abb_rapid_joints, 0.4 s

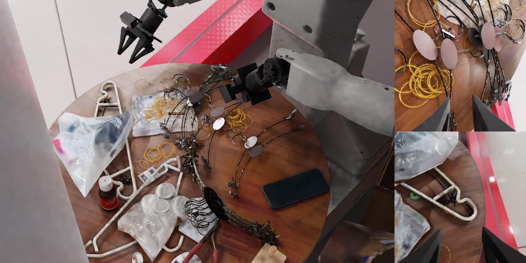R joints 34 -12 -14 127 -15 -39 4, 405 -343 105, 82 -1 -57, 0 -100 0, 44. L joints 44 49 -91 -129 118 14 -48, 289 -30 95, 11 -53 -84, -26 -83 49, 23. Camera 1175 678 1459, -43 -41 -81, -70 72 0
T_ROB_R: MoveAbsJ [34.4,-12.2,-13.7,126.9,-15.2,-39.3,3.8], vmax, fine, tool0;
T_ROB_R: g_MoveTo 43.5;
T_ROB_L: MoveAbsJ [44.3,49.1,-90.7,-128.7,117.9,14.4,-47.9], vmax, fine, tool0;
T_ROB_L: g_MoveTo 23.3;

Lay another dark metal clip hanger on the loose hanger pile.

T_ROB_R: g_MoveTo 44.3;
T_ROB_L: MoveAbsJ [42.4,69.5,-88.6,-131.9,117.7,18.5,-35.0], vmax, fine, tool0;
T_ROB_L: g_MoveTo 24.0;
